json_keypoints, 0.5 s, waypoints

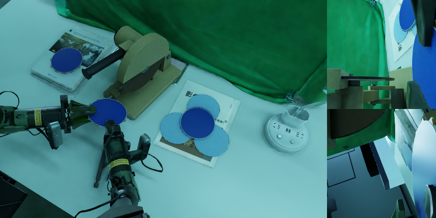R 312 28 126, 66 72 -21, -33 4 -94, 3. L 311 93 140, 67 -70 -24, -31 4 -95, 25. Camera 106 -265 829, 41 23 -88, 50 -87 1
{"right": {"points": [232.9, -58.7, 150.6, 316.3, 27.3, 136.7, 308.7, 28.1, 115.0]}, "left": {"points": [230.6, 177.1, 168.8, 303.9, 93.6, 118.3, 317.6, 91.9, 160.7]}}

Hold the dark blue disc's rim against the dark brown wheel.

{"right": {"points": [232.4, -58.6, 153.3, 315.6, 27.5, 140.4, 309.4, 28.3, 121.4]}, "left": {"points": [204.4, 199.6, 190.0, 269.2, 118.3, 118.9, 300.3, 117.9, 188.5]}}
